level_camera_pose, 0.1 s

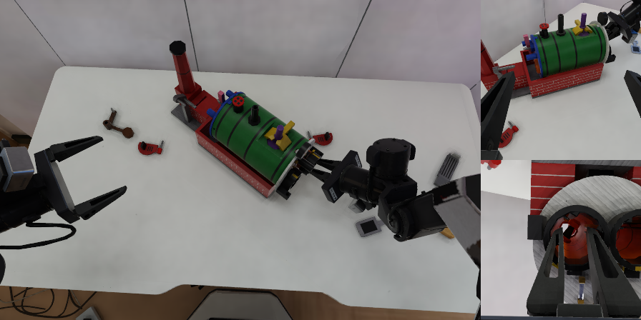R 167 645 258, -61 58 54, -65 3 -76, 22. L -213 454 182, 84 14 52, 53 1 -85, 97. Camera 729, 0 92 39, 100 0 0
R542661314439558554435503424022 L447613295584514552553501415097

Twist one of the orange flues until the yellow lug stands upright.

R540661315439558554435502424036 L447613295584514552553500415097
